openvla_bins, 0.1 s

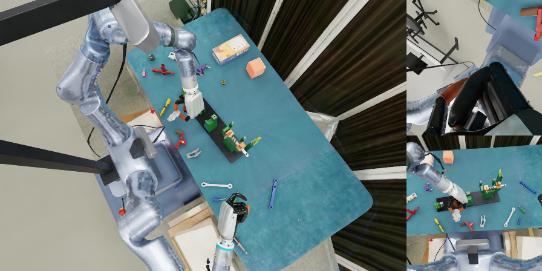R 155 238 714, 57 -30 76, -35 -93 -10, 16, tips -34 96 110, -58 111 138, -43 77 79, -57 76 66, -73 78 56. L -111 -99 856, -83 30 47, 51 77 39, 9, tips 11 98 113, 34 114 138, 30 83 80, 44 81 69, 59 84 56. Camera 1051, 0 -24 -97

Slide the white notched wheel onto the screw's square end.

128 128 128 128 128 128 55 128 128 128 128 128 128 128 128 128 128 128 128 128 128 128 135 134 120 139 126 124 0 128 128 128 128 128 128 128 128 128 128 128 128 128 128 128
